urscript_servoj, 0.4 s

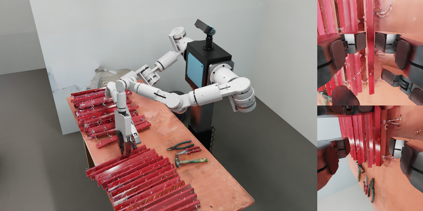R joints 156 -102 43 19 -84 71 2, 543 162 71, -12 83 -55, 5 -54 -84, 101. L joints -155 -115 151 -35 -31 101 -63, 627 188 37, 8 29 -95, 17 -95 -27, 21. Camera 871 1474 1298, -28 -78 -56, -94 34 0
servoj([2.7214, -1.7755, 0.7502, 0.3336, -1.4596, 1.2349, 0.0307]) # right
rq_move(0) # right
servoj([-2.7028, -2.0037, 2.6397, -0.6065, -0.5448, 1.7647, -1.0917]) # left
rq_move(204) # left

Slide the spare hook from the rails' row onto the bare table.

servoj([2.7214, -1.7798, 0.7501, 0.3273, -1.4595, 1.2338, 0.0266]) # right
rq_move(1) # right
servoj([-2.7027, -1.9997, 2.6393, -0.6196, -0.5462, 1.7729, -1.0957]) # left
rq_move(207) # left
